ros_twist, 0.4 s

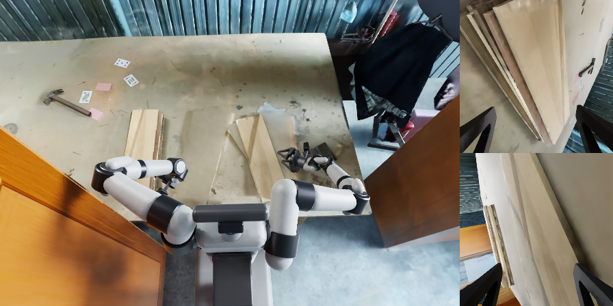R 424 -257 63, 52 72 -46, -28 -37 -89, 68. L 321 316 132, 32 73 -61, 22 57 79, 76. Camera -184 -4 1292, 46 0 -89, -3 -100 -2

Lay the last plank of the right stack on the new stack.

right_twist: {linear: {x: 0.000, y: 0.000, z: 0.000}, angular: {x: 0.00, y: 0.00, z: 0.00}}
right_gripper: {position: 0.069}
left_twist: {linear: {x: 0.109, y: -0.266, z: 0.059}, angular: {x: -0.76, y: 0.23, z: 0.44}}
left_gripper: {position: 0.076}
